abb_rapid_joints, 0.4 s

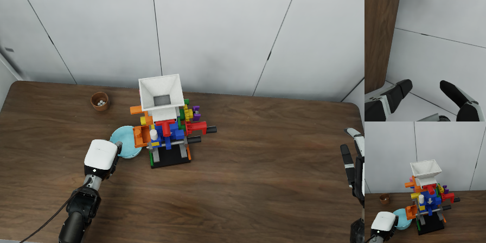R joints 8 -60 -24 -28 -30 5 -11, 392 -408 375, 90 11 -43, 39 24 89, 38, tips -6 127 182, -7 183 178, -16 123 108, -30 128 112, -51 130 118. L joints -3 15 -9 -23 83 5 -29, 428 195 42, 30 -12 -95, 86 -39 32, 4, tips 41 149 164, 41 170 160, 39 129 100, 54 131 101, 76 130 103. Camera 102 -56 1005, 44 4 -90, 8 -100 0
T_ROB_R: MoveAbsJ [8.1,-59.7,-24.0,-27.6,-30.2,5.0,-11.5], vmax, fine, tool0;
T_ROB_R: g_MoveTo 38.1;
T_ROB_R: Set_thumb [-6.1,127.1,181.6];
T_ROB_R: Set_index [-6.7,183.3,177.8];
T_ROB_R: Set_middle [-16.2,122.8,108.5];
T_ROB_R: Set_ring [-29.8,128.3,112.1];
T_ROB_R: Set_little [-51.0,129.9,118.1];
T_ROB_L: MoveAbsJ [-3.4,14.8,-9.0,-23.2,82.8,4.8,-28.7], vmax, fine, tool0;
T_ROB_L: g_MoveTo 4.0;
T_ROB_L: Set_thumb [41.5,149.3,164.1];
T_ROB_L: Set_index [41.0,170.4,159.8];
T_ROB_L: Set_middle [39.4,128.6,100.3];
T_ROB_L: Set_ring [54.3,130.8,101.3];
T_ROB_L: Set_little [76.0,130.2,103.0];

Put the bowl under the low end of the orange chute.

T_ROB_R: g_MoveTo 44.2;
T_ROB_R: Set_thumb [-5.7,127.9,181.5];
T_ROB_R: Set_index [-6.7,182.5,177.7];
T_ROB_R: Set_middle [-16.2,122.9,108.4];
T_ROB_L: MoveAbsJ [-3.4,12.7,-8.4,-22.3,84.4,4.1,-28.7], vmax, fine, tool0;
T_ROB_L: g_MoveTo 0.0;
T_ROB_L: Set_thumb [41.5,149.2,164.2];
T_ROB_L: Set_index [41.0,170.2,159.8];
